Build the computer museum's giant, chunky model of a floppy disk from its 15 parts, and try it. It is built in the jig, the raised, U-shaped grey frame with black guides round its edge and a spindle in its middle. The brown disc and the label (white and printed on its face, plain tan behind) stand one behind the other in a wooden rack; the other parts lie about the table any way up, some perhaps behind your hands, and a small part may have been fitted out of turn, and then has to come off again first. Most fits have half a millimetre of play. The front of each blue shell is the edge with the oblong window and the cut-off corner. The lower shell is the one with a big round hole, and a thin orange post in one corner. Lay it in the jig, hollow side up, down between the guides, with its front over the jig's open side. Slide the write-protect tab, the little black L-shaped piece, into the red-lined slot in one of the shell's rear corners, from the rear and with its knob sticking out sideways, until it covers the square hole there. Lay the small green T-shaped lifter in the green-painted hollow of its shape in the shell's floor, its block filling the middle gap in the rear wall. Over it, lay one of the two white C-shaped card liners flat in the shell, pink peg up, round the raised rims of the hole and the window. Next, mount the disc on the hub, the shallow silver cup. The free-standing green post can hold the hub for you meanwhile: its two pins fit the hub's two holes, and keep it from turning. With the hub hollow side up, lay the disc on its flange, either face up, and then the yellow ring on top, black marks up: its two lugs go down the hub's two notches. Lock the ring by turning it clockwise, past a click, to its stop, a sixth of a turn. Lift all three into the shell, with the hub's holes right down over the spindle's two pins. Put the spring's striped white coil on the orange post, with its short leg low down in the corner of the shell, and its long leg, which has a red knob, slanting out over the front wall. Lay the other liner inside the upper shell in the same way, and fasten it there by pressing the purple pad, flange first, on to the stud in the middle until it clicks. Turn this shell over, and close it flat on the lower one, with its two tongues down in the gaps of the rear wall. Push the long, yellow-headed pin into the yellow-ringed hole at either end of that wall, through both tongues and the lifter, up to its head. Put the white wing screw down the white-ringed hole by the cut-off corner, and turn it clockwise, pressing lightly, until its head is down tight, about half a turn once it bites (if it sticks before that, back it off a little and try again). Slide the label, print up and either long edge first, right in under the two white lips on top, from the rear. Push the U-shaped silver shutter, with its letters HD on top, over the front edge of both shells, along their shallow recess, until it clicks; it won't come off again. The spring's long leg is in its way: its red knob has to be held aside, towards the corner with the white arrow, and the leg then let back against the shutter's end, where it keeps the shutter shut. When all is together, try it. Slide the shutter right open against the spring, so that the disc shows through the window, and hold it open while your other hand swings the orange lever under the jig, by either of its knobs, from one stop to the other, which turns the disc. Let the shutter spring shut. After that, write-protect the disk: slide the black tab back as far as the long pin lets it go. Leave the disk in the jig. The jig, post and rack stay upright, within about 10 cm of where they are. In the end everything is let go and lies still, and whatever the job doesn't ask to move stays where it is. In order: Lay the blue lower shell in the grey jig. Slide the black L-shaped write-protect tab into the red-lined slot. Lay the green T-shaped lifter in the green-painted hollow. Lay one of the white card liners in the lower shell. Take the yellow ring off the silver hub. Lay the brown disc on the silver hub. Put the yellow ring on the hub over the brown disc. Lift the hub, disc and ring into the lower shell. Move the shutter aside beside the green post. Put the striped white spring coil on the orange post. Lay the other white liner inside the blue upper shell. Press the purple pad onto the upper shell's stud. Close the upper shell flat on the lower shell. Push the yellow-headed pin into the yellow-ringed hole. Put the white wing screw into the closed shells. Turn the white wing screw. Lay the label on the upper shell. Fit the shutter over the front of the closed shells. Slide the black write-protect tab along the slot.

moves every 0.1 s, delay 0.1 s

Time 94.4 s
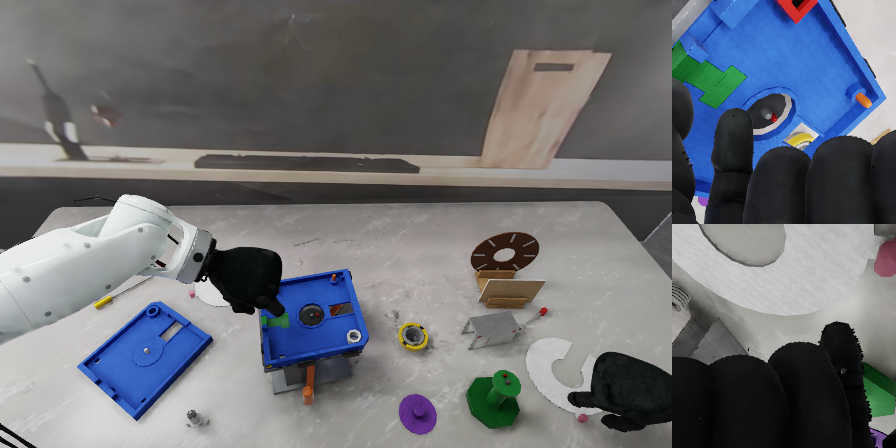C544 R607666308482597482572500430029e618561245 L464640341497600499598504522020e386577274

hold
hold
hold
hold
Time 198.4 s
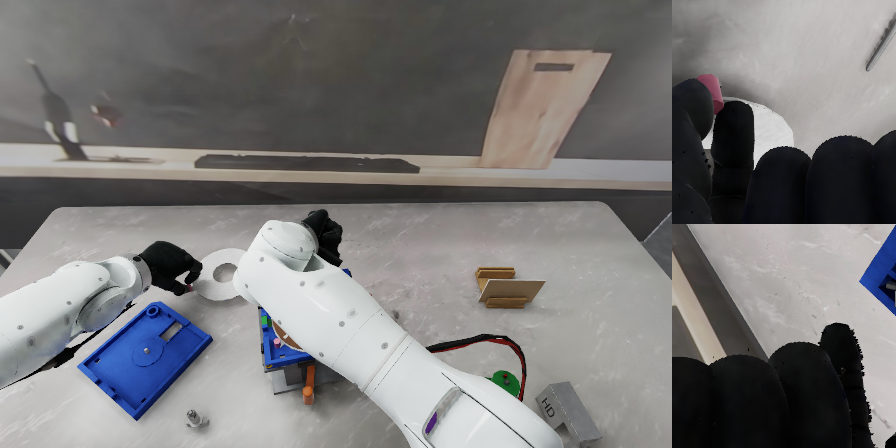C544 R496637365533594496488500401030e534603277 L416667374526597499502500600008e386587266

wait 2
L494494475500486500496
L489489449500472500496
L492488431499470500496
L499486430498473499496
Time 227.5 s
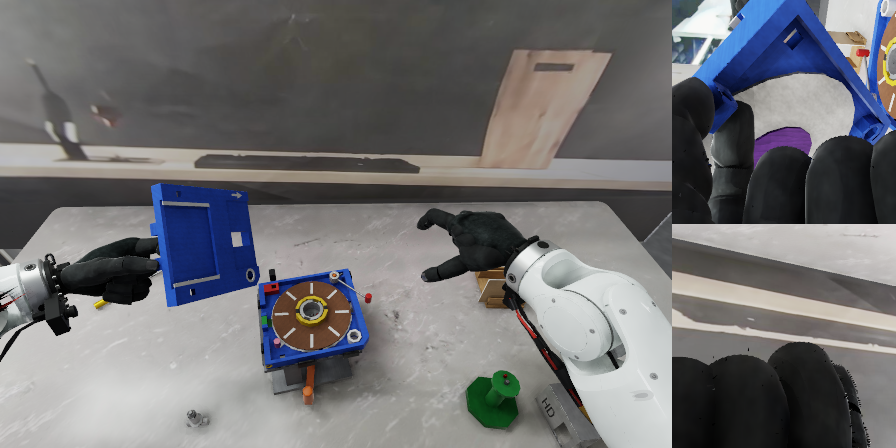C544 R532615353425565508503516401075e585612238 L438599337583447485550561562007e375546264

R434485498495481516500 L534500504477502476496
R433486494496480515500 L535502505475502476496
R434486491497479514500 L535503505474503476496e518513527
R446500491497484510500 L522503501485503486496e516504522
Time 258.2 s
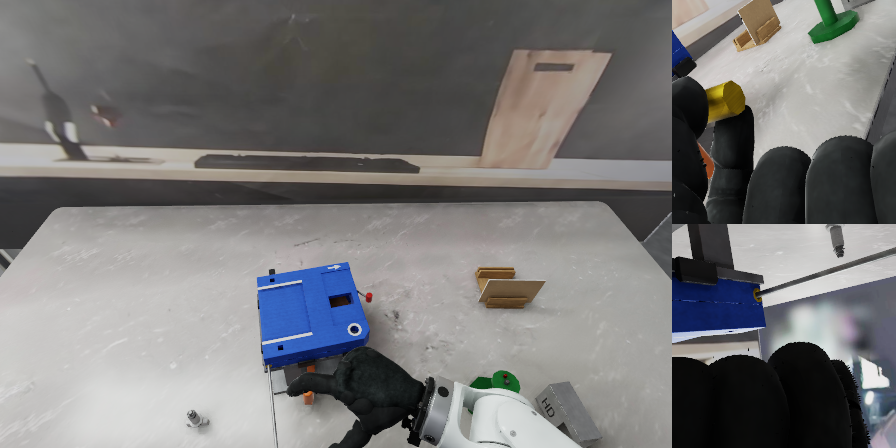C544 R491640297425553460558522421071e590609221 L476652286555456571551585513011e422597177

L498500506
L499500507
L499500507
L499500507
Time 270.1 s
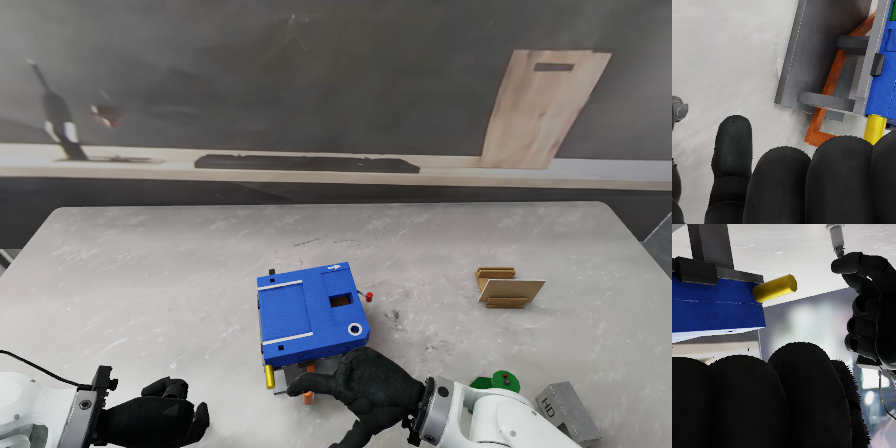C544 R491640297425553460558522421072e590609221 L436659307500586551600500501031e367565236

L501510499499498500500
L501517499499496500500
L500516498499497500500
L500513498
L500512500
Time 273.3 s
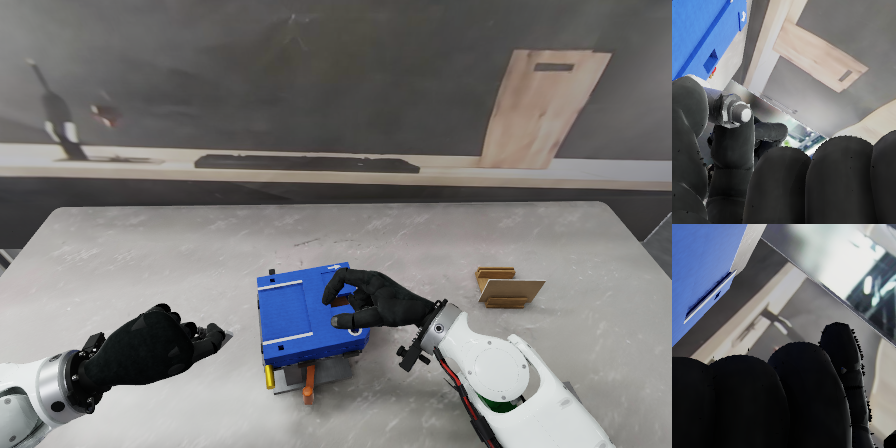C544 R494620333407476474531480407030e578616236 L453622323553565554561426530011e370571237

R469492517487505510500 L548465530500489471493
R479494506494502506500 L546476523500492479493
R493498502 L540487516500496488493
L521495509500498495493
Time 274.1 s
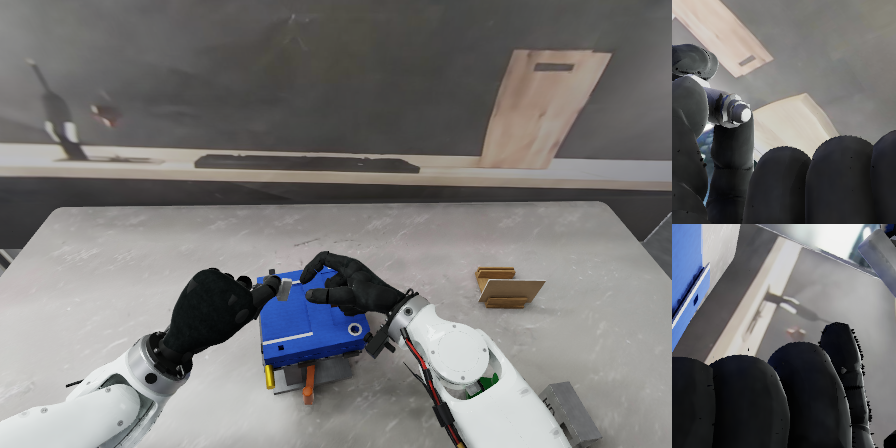C544 R486618338408465481530473409030e570619239 L472613333564548560532412537011e378591241

L500497501
L500497501
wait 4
R491497498
R485496496
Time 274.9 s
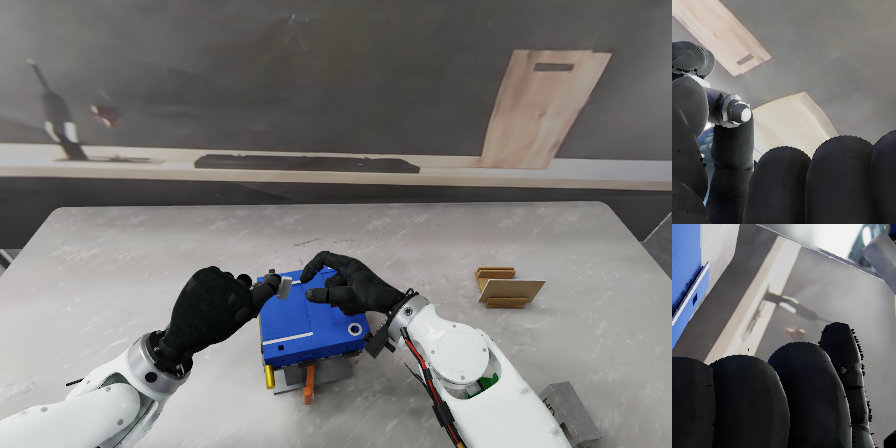C544 R485618338408464482529472408030e569619239 L472613333564548560531412536011e378591241

R485496495
R488496496
R489496497
R490496497
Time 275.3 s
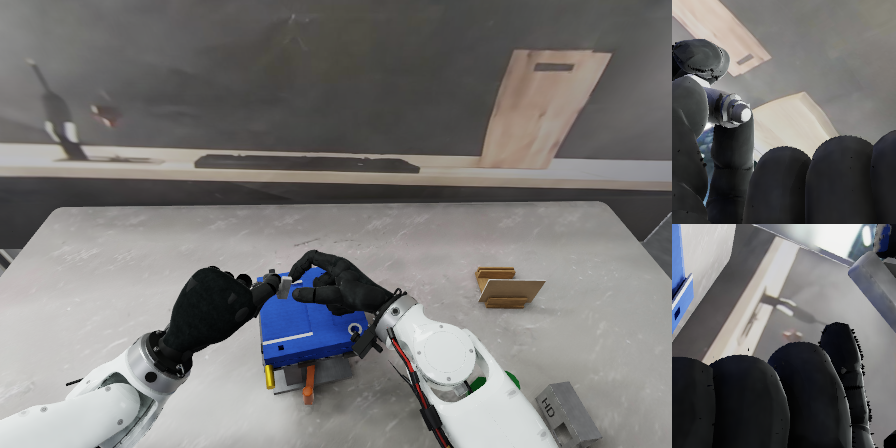C544 R480616336409464481529473408030e567620239 L472613333564548560531412536011e378591241

R492497497
R494498498
R496497499500500501490
R497496500500500500490
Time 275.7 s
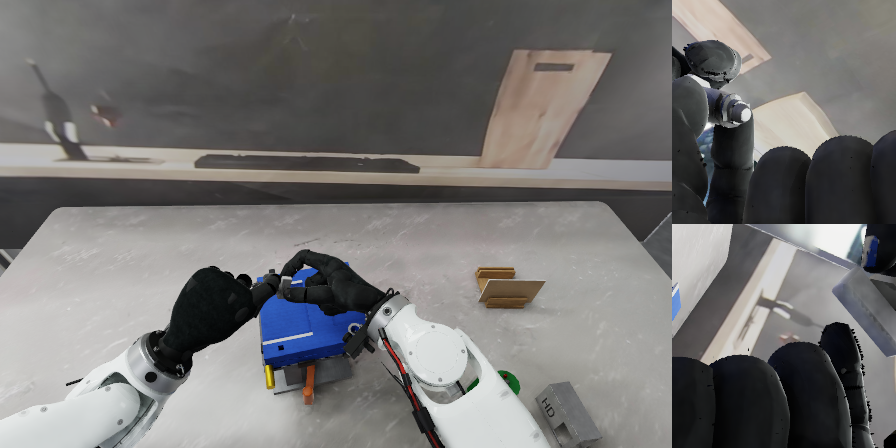C544 R478615336409464481530473408028e566620239 L472613333564548560531412536011e378591241

R497495501500500500486
R496494501500500500491
R497496500500500500488
R499498499500500500491
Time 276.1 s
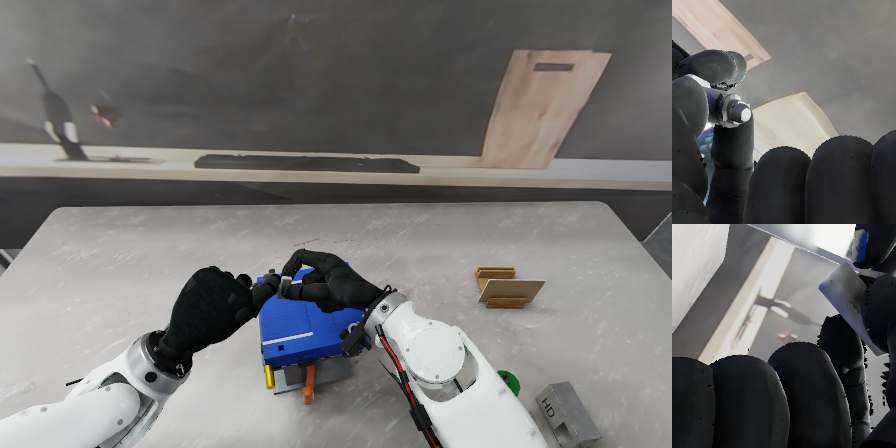C544 R477613336409463482529472408009e565620240 L472613333564548560531412536011e378591241

hold
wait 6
L500501500500500500514
L500501500500500500509
L500501500500500500505
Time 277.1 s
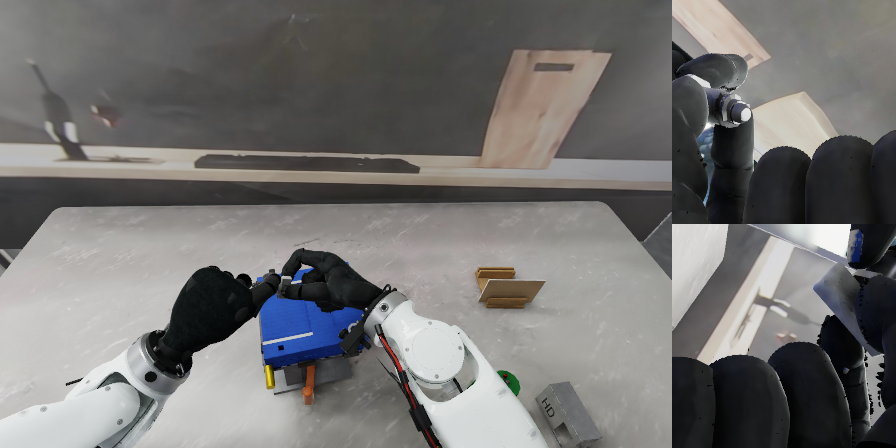C544 R477613336409463482529473408007e565620239 L472613333564548560532412536015e378591241

hold
hold
hold
L498500500500500500517
L496499501500500500517
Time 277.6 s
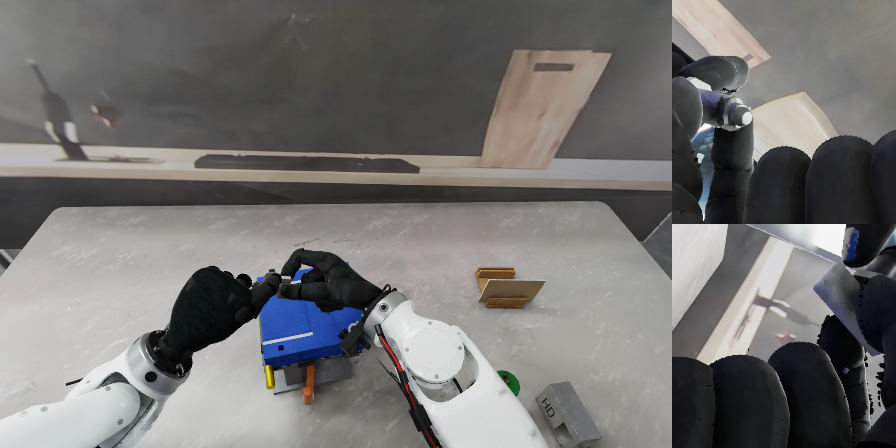C544 R477613336409463482529473408007e565620239 L472613333564548560531412536022e378591241

L495499502500500500509
L495499503
L493496496
L492493490
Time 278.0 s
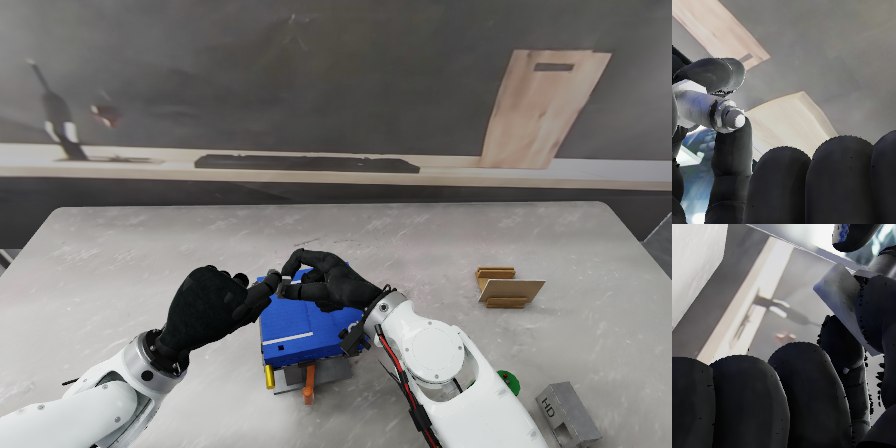C544 R477613336409463482529473408007e565620239 L470612333564548560531412536029e377589241

L494492487
L497495492
L497496494
L496495494
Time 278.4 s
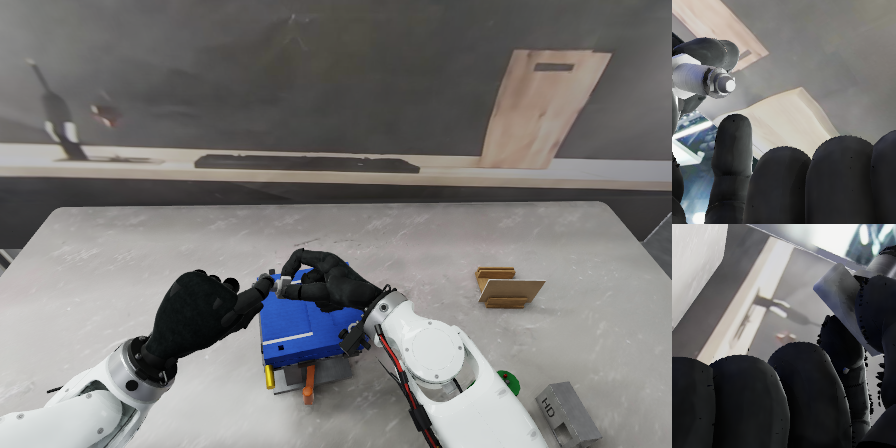C544 R477613336409463482529473408007e565620239 L469610329564548560531412536029e375586239

L496495494
L497496494
L497496494
L497496494
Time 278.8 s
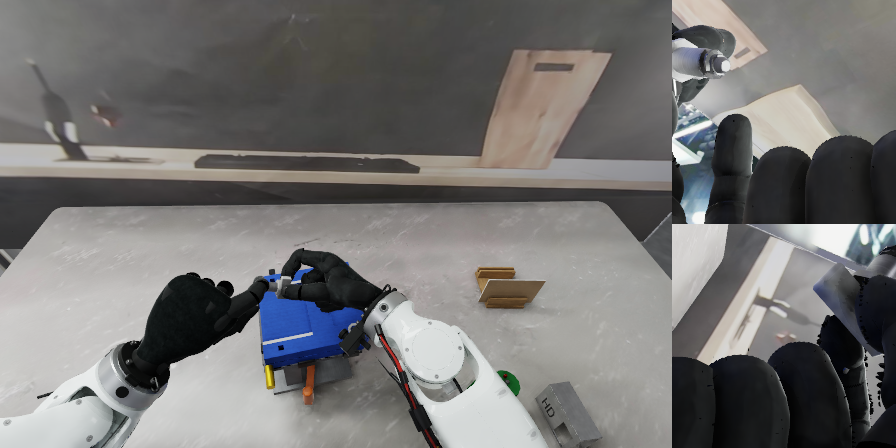C544 R477613336409463482529472408007e565620239 L468609327564548560532412536029e374583238

L497496496
L498498499
L499499500
hold
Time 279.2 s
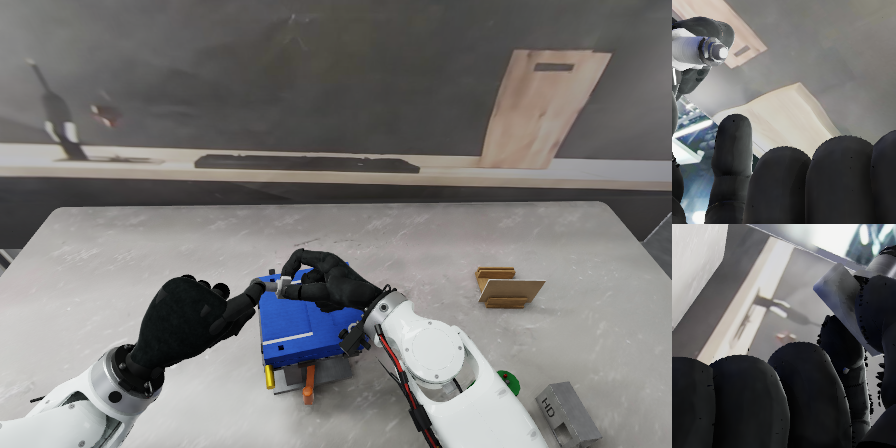C544 R477613336409463482529472408007e567619241 L467608326564548560532412536029e373581238

hold
R506502499511494488497 L502515494494511509500
R513505498521489476497 L504531488488522518500
R519500502525488473497 L501538488487525522500
R518497500526488473497 L501539489487525522500
R518496499526487473497 L502539490487525522500
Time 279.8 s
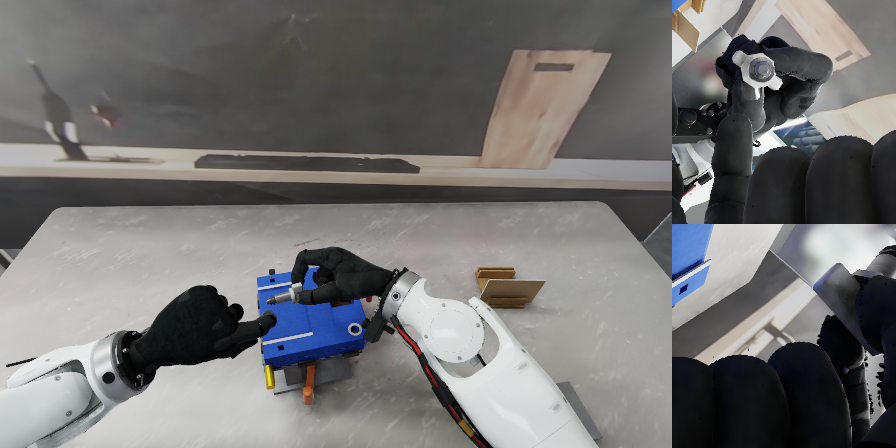C544 R482616335407501463536487408007e575615247 L469621319563571530562430535029e372578241

R518496498525487473497 L504536491487525521500
R518496498526487473497 L503519497493514512500
R517497498526487473497 L502503504499503503500
R517499498526487473497
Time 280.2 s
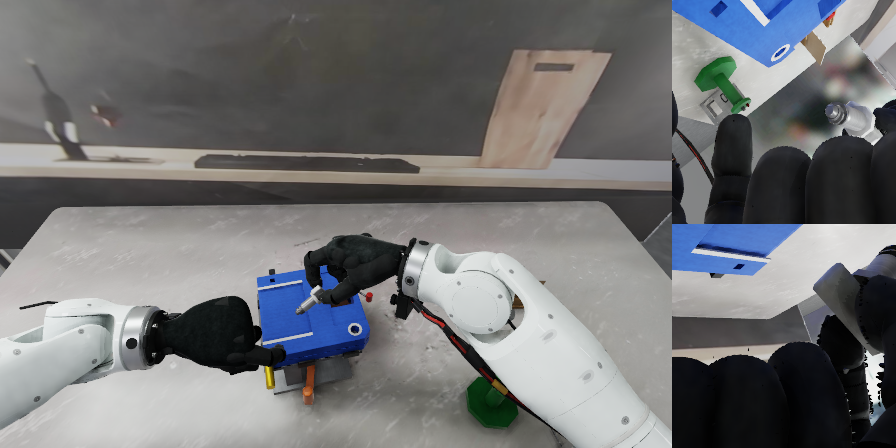C544 R491617334430557458553503415007e586606256 L470632316550587504584451523029e375582248

R516500497525487473497
R516503496525487473497
R515506496525487473497
R514511495525487473497
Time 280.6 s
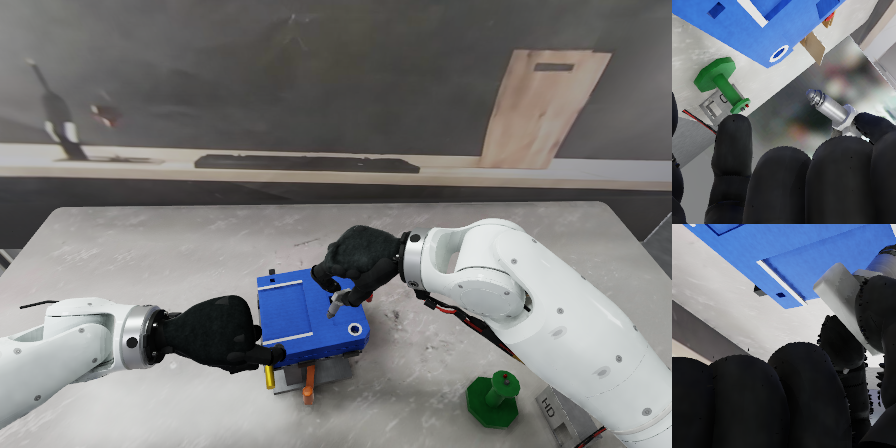C544 R499621333467591476569506428007e592599260 L470632316550587504584451523029e375582249

R514514495525487473497
R508521495517490481497
R503527495510493489497
R501519496504497495497
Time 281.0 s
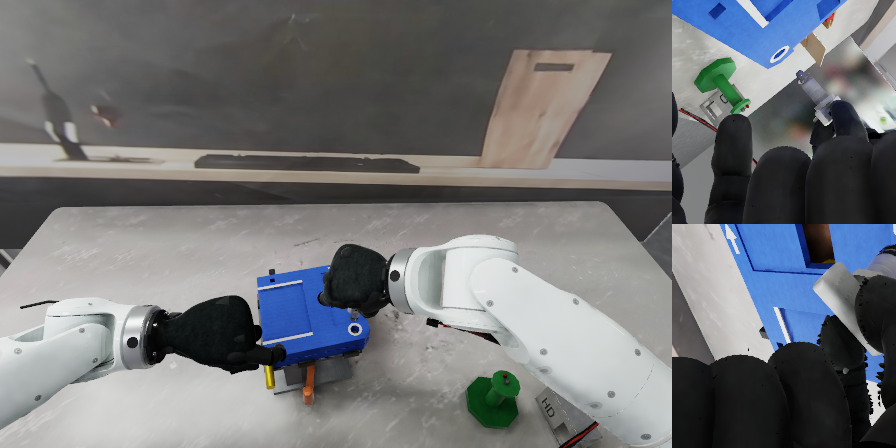C544 R503629333497600500580502440007e594597261 L470633316549587504584451523029e375582249

R500508496
hold
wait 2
R499502500500500499497
R498506500
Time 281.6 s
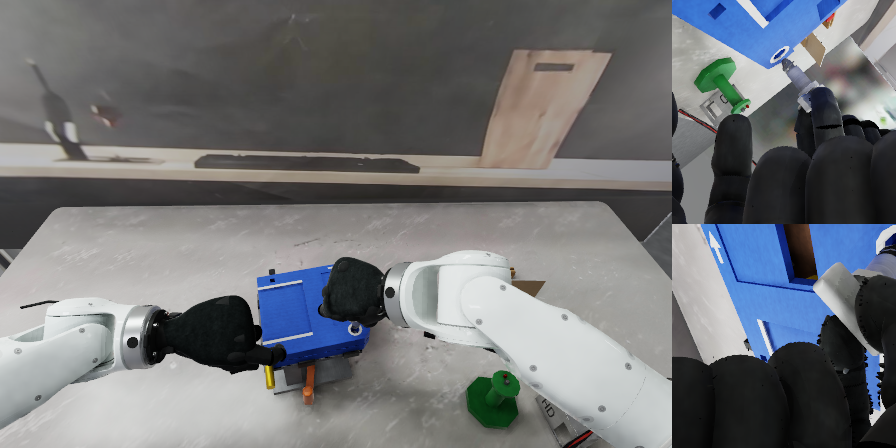C544 R504631332499600500580501440007e594597260 L470633316549587504584451523029e375582249

R498505500
R499504500501500499497
R499505500
R498505499
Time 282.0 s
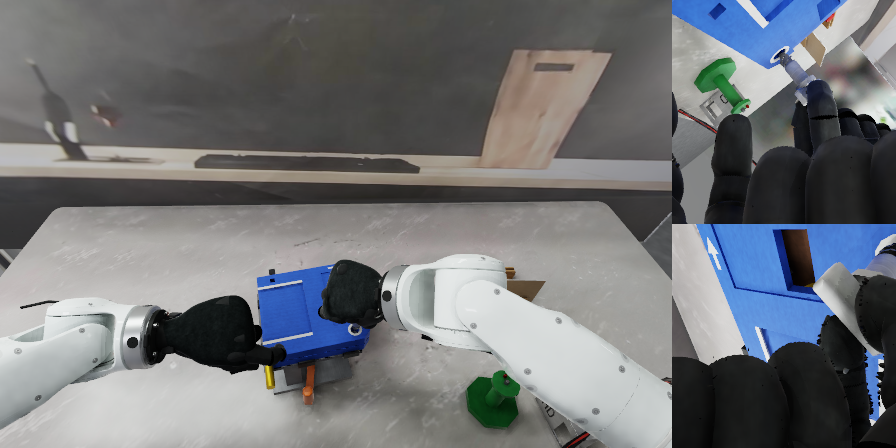C544 R503633332501600501580500440007e594598260 L470633316549587504584451523029e375582249

R498505499
R499505500
R499505500
R500503500
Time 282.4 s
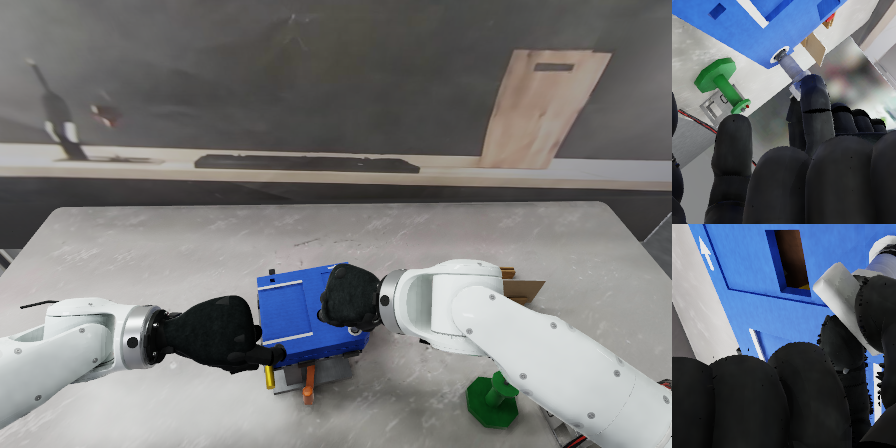C544 R503635332501600501580500440007e594598259 L470633316549587504584451523029e375582249

hold
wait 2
R499503500
R500505500
R500506500
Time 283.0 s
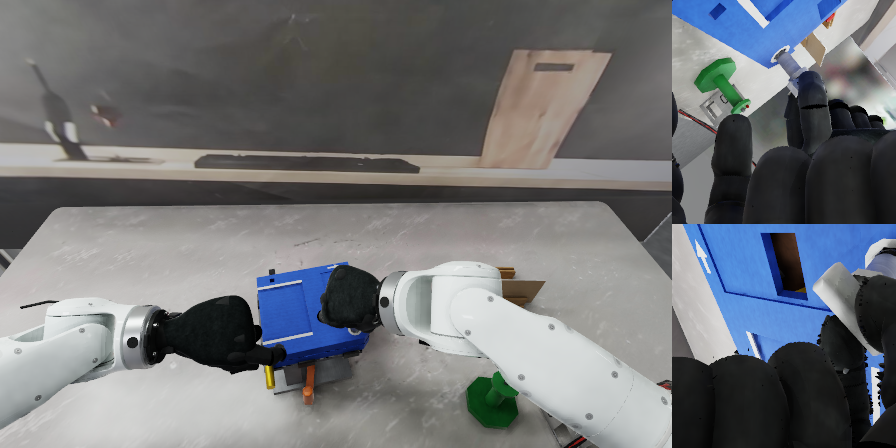C544 R503636332501600501580500440007e594599259 L470633316549587504584451523029e375582249

R500506500
R500507500
R500507500
R500506500
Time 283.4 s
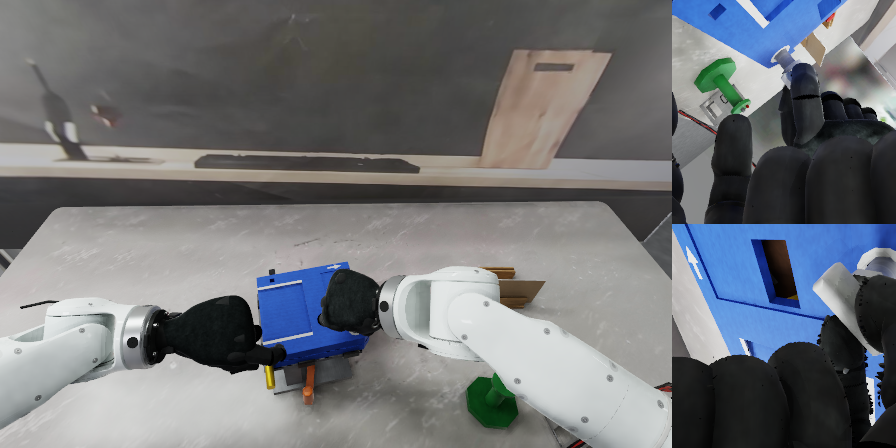C544 R503638332501600501580500440007e594599259 L470633316549587504584451523029e375582249

R499506500
R499506500
R500500500
R500500500
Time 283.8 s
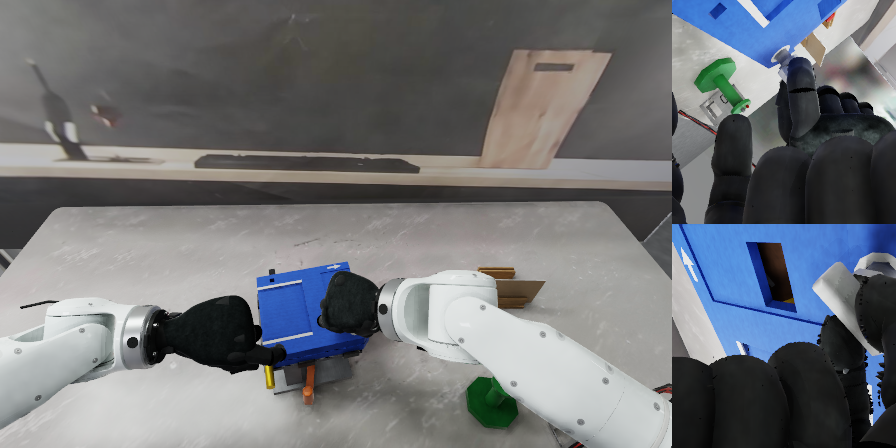C544 R503639333500600502580501440007e593599258 L470633316549587504584451523029e375582249

R500499500
hold
hold
R501499499
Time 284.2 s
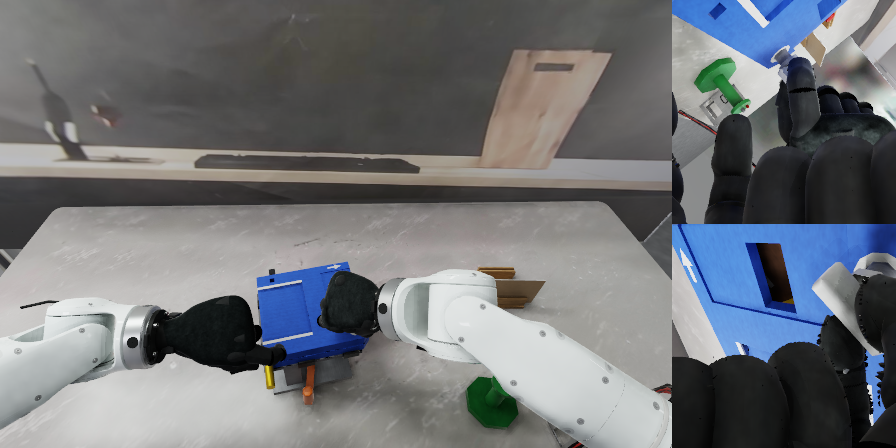C544 R503639332501600501580500440007e593599258 L470633316549587504584451523029e375582249

R501501499
R500503500
R500505500
R501506500
R500500500
R500500500500500500497
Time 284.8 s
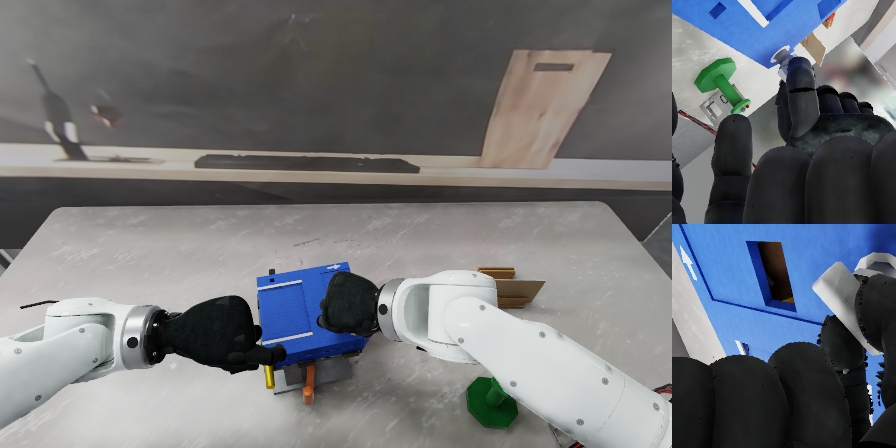C544 R503639332500600502580501440007e593599258 L470633316549587504584451523029e375582249

R500499500
R501499499
hold
hold
hold
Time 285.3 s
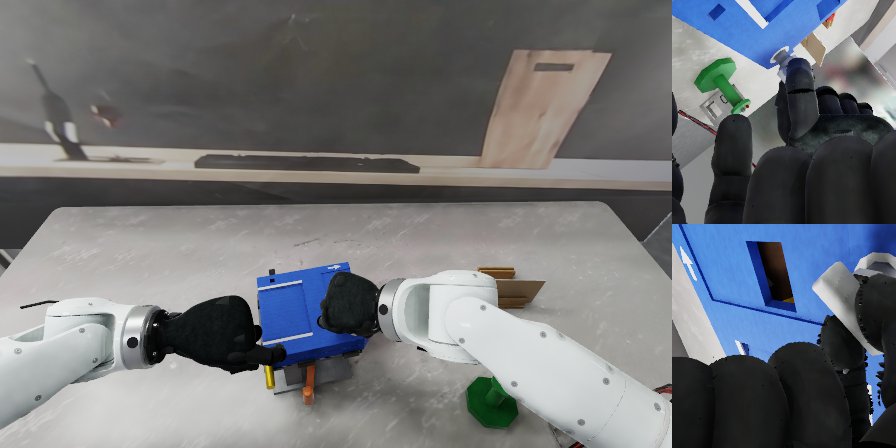C544 R503639332500600502580501441007e593599258 L470633316549587504584451523029e375582249

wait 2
R500498500
hold
R501499499
R501501499
R501502499
R500504500
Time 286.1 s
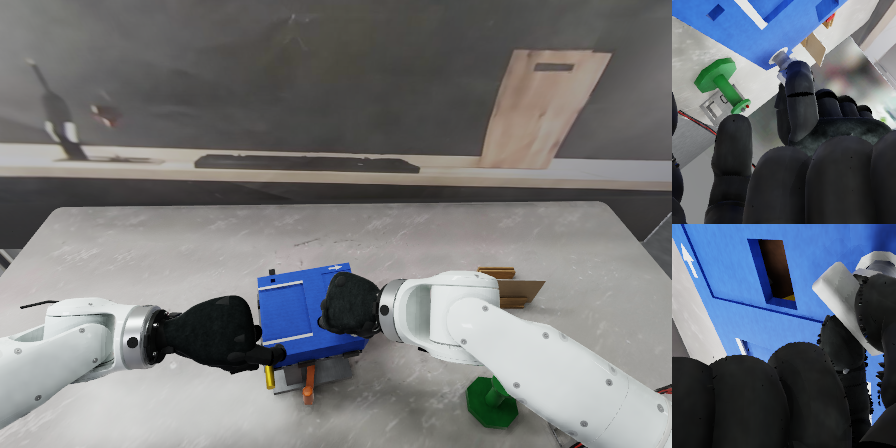C544 R503639332500600502580501441007e594599258 L470633316549587504584451523029e375582249

R500505500
R501505500
R501506500
R501504500
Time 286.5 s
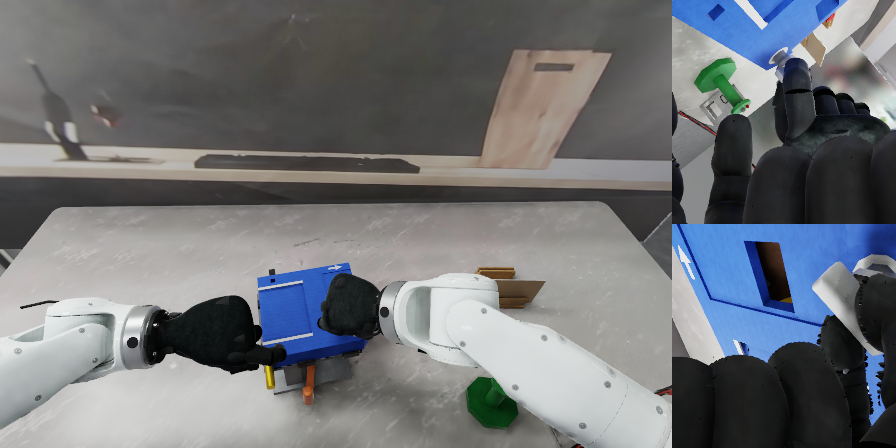C544 R503640332500600502580501441007e594599258 L470633316549587504584451523029e375582249

R501503500
R500503500
R500503500
R501502500
hold
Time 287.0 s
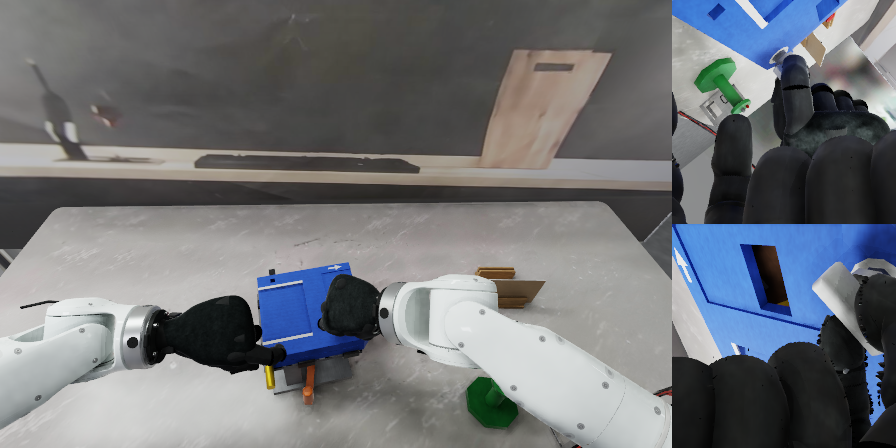C544 R503640332500600502580501441007e593600257 L470633316549587504584451523029e375582249

hold
R500501500500508500497
R499501501500516500497
R498501500500519500497
R498501500500519500497
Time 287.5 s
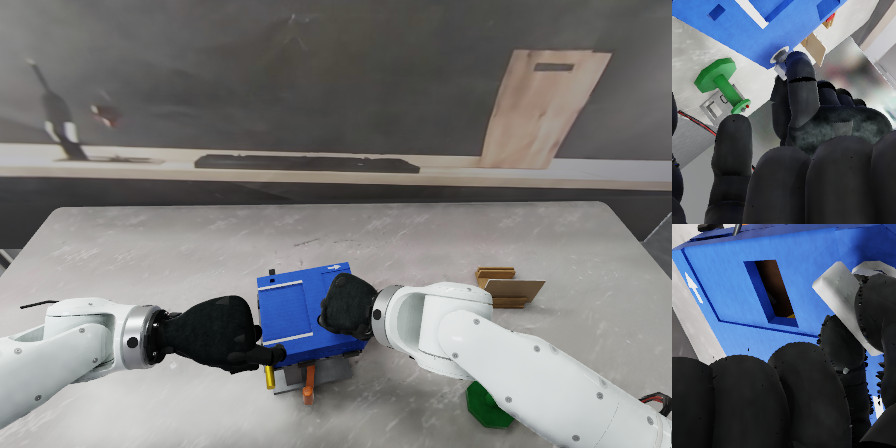C544 R503641333501600502568501427007e590603256 L470633316549587504584451523029e375582249

R498501500499519500497
R499502500499520501497
R499502500500519501497
R498502500500519500497
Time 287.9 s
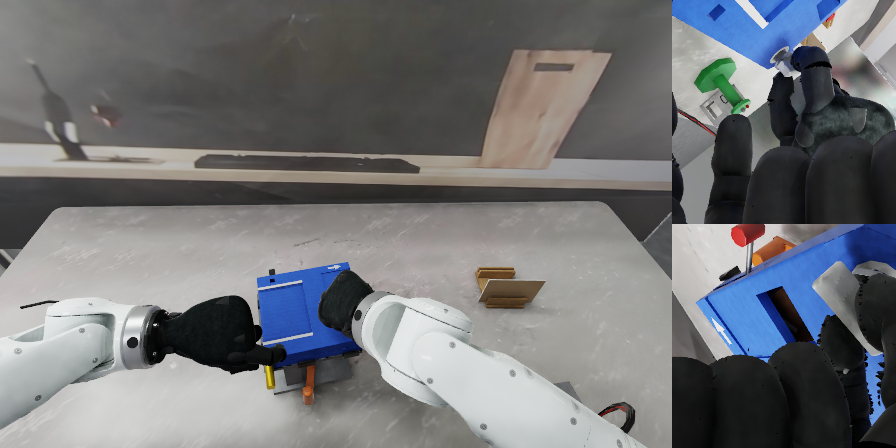C544 R503641333501600502545501411007e583609255 L470633316549587504584451523029e375582249

R498502500499519500497
R499502501499519501497
R499502501499519501497
R499502501499520500497
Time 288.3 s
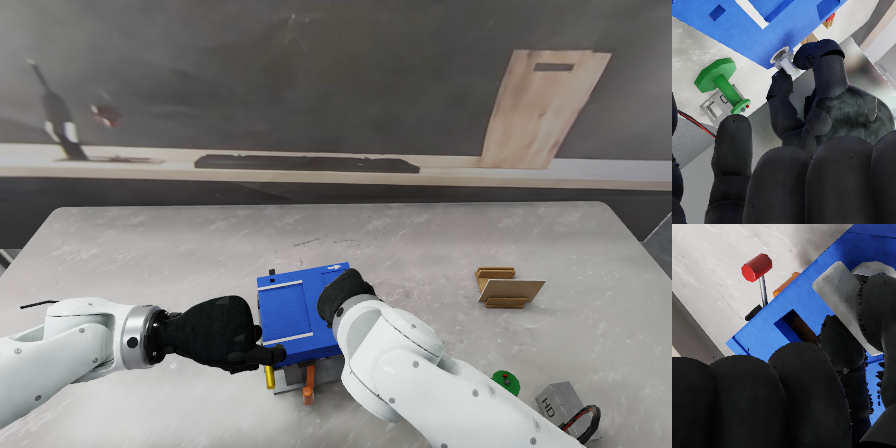C544 R503641334501600502522501402007e575613254 L470633316549587504584451523029e375582249

R499502501500520500497
R499502501500519500497
R499502501499519500497
R499502501499519501497
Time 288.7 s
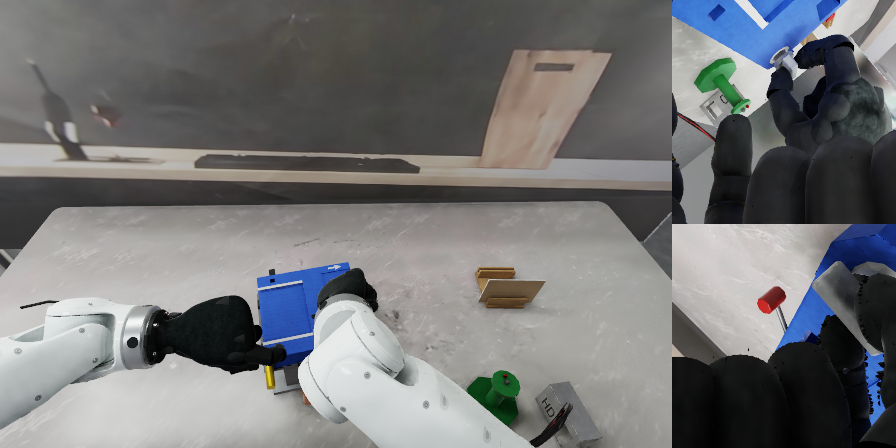C544 R503641335502600501490501401007e562617255 L470633316549587504584451523029e375582249

R499502501499519501497e466507496
R499502501499519500497e462507493
R499502500499512501497
R499502500499503501497
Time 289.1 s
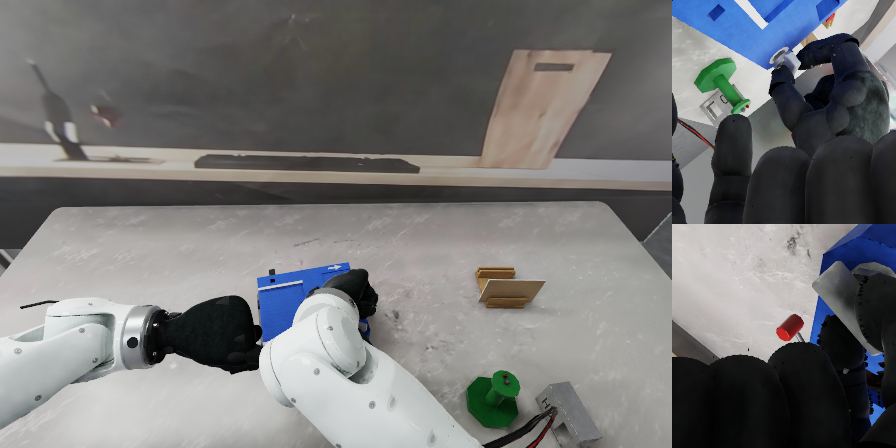C544 R503641335502600500467501406007e552618255 L470633316549587504584451523029e375582249

hold
hold
R500501500500500500514
R500500500500500500510
R502498499500500500521e491504488
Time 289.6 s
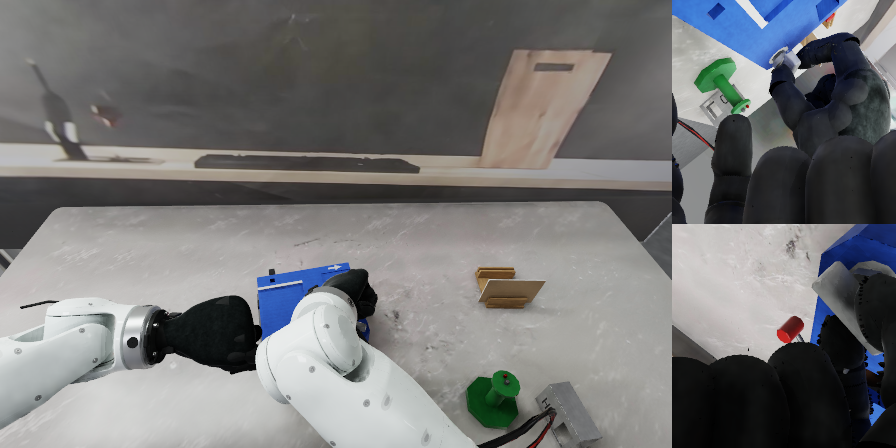C544 R503641335502600500467501406010e550619254 L470633316549587504584451523029e375582249

R504496498500500500517e489506484
R503488496499495503509
R503478497499489503500
R503480501501476502500
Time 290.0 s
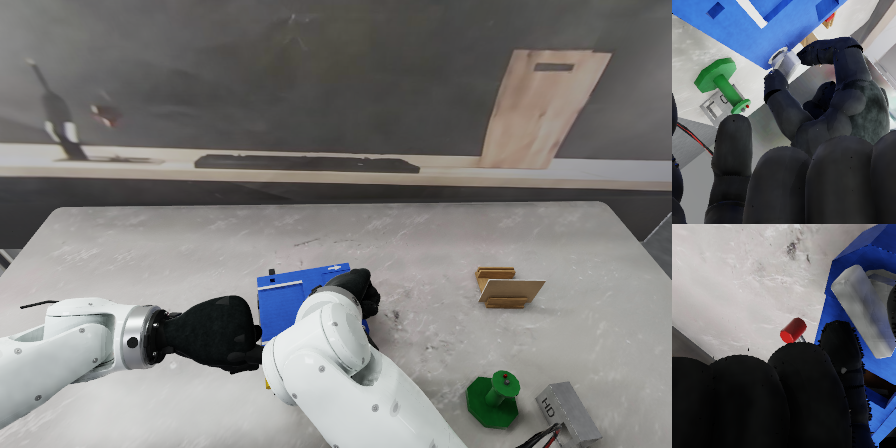C544 R504637333501600498475498403025e552620250 L470633316549587504584451523029e375582249

R501489502502465502500e538500487
R504495500502463501500e544497487
R503497499501463501500
R505497501502463500500
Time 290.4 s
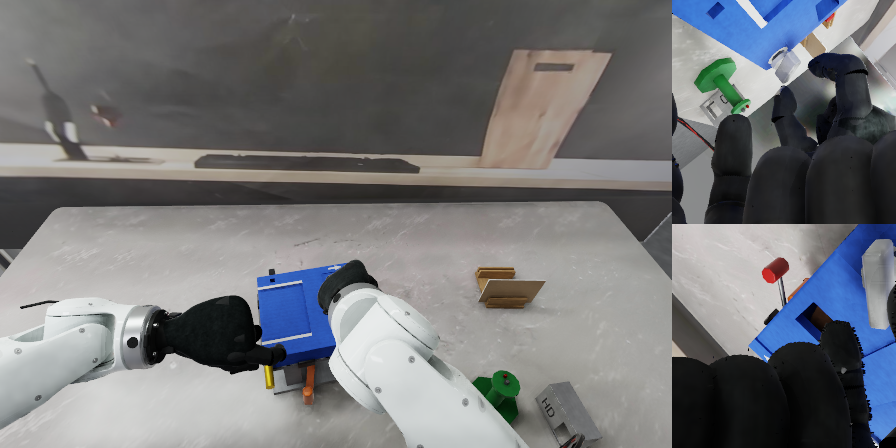C544 R503636333499600498528499404025e567617248 L470633316549587504584451523029e375582249

R505495503502463500500
R506495503502463500500
R506496504501463500500
R506498504501463499500
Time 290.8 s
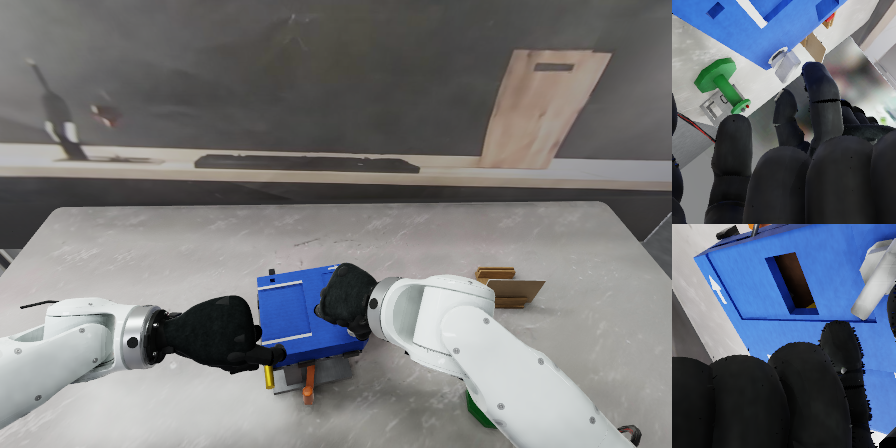C544 R503635332499600499576500435025e583609253 L470633316549587504584451523029e375582249

R506497505501463499500
R505498504501462499500e522459540
R505498505500463500500e517451546
R506499504500461499500
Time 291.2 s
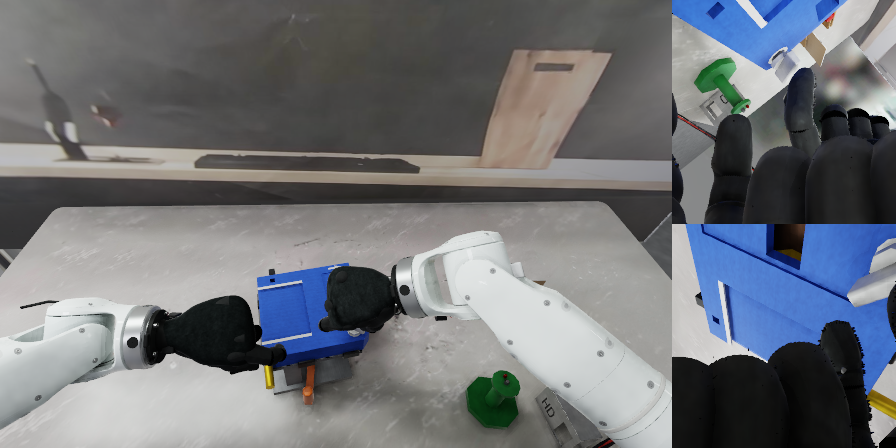C544 R504635332498600500598502482025e591596265 L470633316549587504584451523029e375582249

R505499503500458498500e496444554
R506499502500454498500e483441557
R508500503500451498500e469442558
R511504503500455497500e460452551
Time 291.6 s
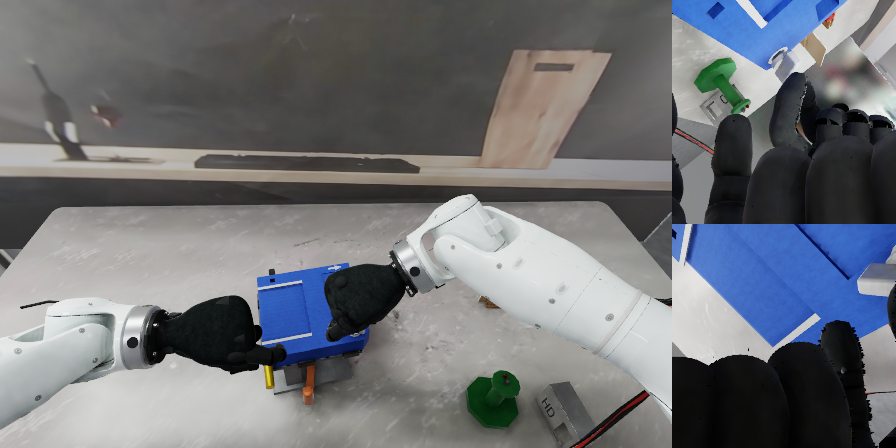C544 R502635332496600500597503523025e589582279 L470633316549587504584451523029e375582249

R514509505501460496500e455457543
R512506507501478496500e471474525
R507502506501495496500
R501499502
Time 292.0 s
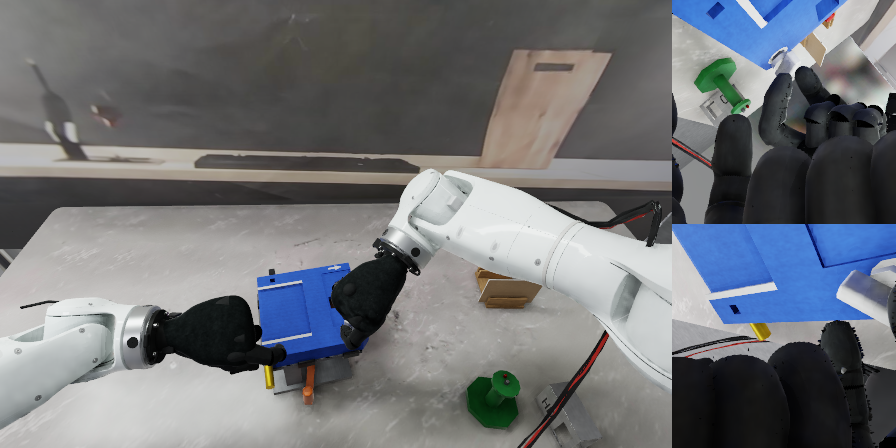C544 R506637333500600500580500561025e577570293 L470633316549587504584451523029e375582249

hold
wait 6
R500504499
R500507499
R500509499
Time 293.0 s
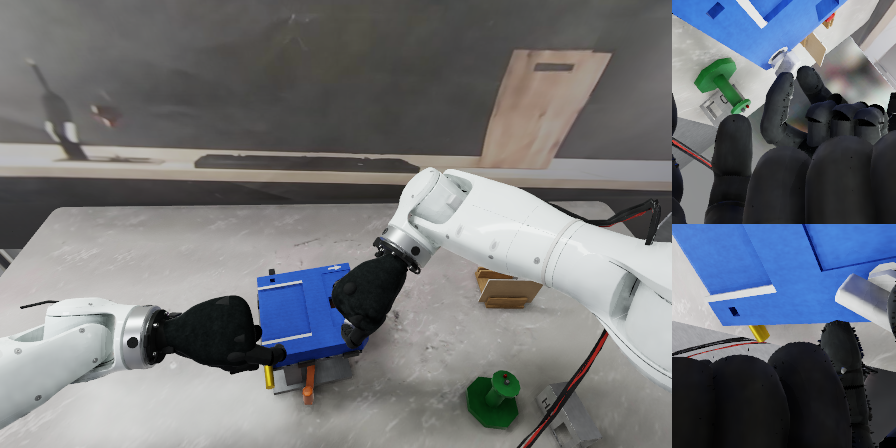C544 R505638333500600500579500561025e576570293 L470633316549587504584451523029e375582249

R500507500
R501505498501501500492e501492502
R502505497501501500492e503489502
R505505497500500499487
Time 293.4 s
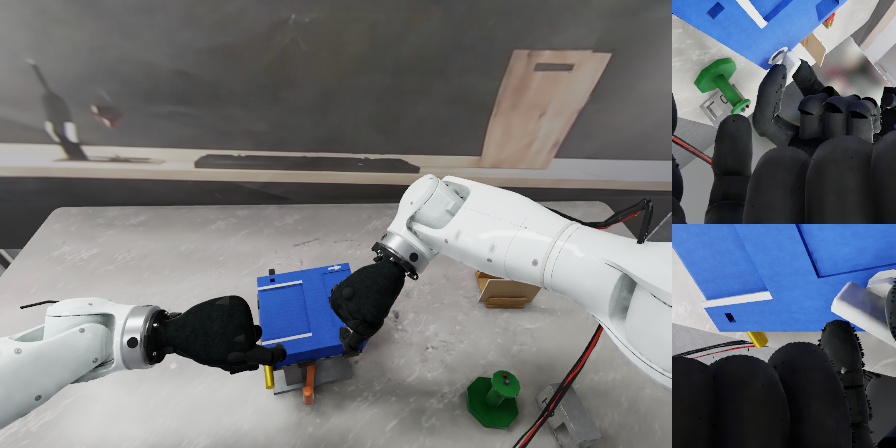C544 R505640332499600501580500560020e576569293 L470633316549587504584451523029e375582249

R503505497500500500491
R501503498500500500487
R501502498499500500492
hold
